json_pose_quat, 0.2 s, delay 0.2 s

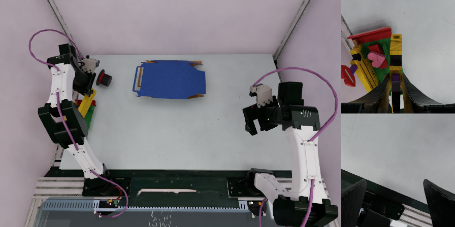R 201 -295 214, 50 23 -84, 42 -91 0, 82. L 392 415 158, 32 -2 -95, -31 -95 -9, 16. Camera -163 11 941, 49 3 -87, 0 -100 -3
{"right": {"position": [0.201, -0.295, 0.214], "rotation": [0.063, -0.936, -0.206, -0.279], "gripper": 0.082}, "left": {"position": [0.392, 0.415, 0.158], "rotation": [0.018, -0.973, 0.162, -0.162], "gripper": 0.016}}

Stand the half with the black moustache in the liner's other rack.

{"right": {"position": [0.197, -0.299, 0.205], "rotation": [0.056, -0.944, -0.207, -0.250], "gripper": 0.083}, "left": {"position": [0.377, 0.441, 0.137], "rotation": [-0.005, -0.997, 0.032, -0.065], "gripper": 0.000}}
